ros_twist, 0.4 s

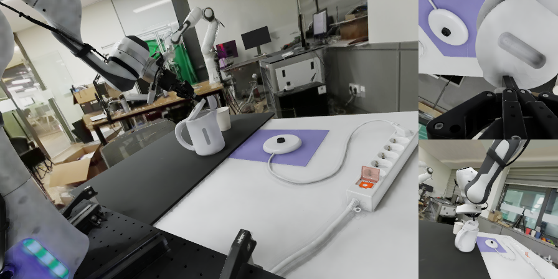R 655 173 234, 42 -51 -75, 42 84 -34, 0. Camera 5 -420 382, 69 64 -35, 57 -77 -28

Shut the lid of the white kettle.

twist: {linear: {x: 0.020, y: -0.023, z: -0.044}, angular: {x: 0.53, y: -0.12, z: -0.62}}
gripper: {position: 0.000}
